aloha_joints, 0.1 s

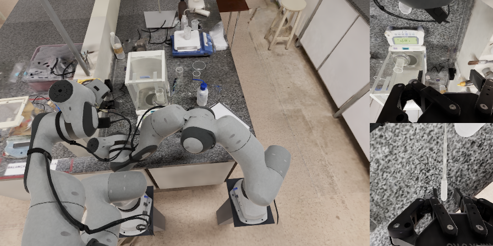R joints 51 55 31 -81 -43 116 -40, 241 348 23, 17 -17 -97, -68 -73 1, 37. L joints 2 -63 8 -161 5 125 6, 344 354 393, 45 2 -89, 0 100 2, 87. Camera -197 24 1119, 51 -2 -86, -8 -100 -2
[0.035, -1.108, 0.133, -2.813, 0.095, 2.175, 0.112, 1.00, 0.886, 0.955, 0.533, -1.411, -0.746, 2.033, -0.702, 0.42]

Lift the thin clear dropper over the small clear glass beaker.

[0.035, -1.108, 0.133, -2.813, 0.095, 2.175, 0.112, 1.00, 0.889, 0.960, 0.528, -1.412, -0.752, 2.045, -0.697, 0.00]
